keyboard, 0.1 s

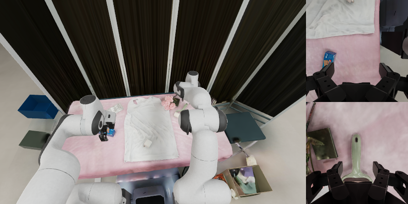R 275 1006 794, 2 100 1, 87 -1 -50, 58. L -305 813 398, 0 100 -2, 4 -2 -100, 85. Camera 1124, -2 79 62, 100 3 0

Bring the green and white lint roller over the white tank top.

R> x1
